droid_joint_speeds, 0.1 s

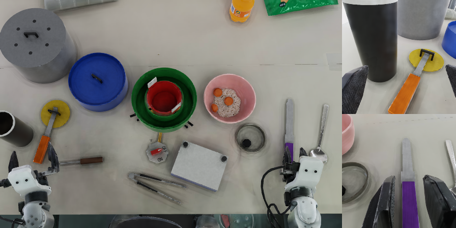R joints 12 -43 -11 -11 48 14 4, 290 -298 56, 93 0 -36, 0 -100 1, 29. L joints 1 86 -71 -7 -64 -73 49, 224 330 71, 93 33 -18, 35 -94 4, 80. Camera 93 -16 923, 29 3 -96, 10 -99 0

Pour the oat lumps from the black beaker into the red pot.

[0.00, 0.00, 0.00, 0.00, 0.00, 0.00, 0.00, 0.65, -0.07, 0.07, 0.04, -0.05, -0.26, 0.11, 0.02, 0.00]
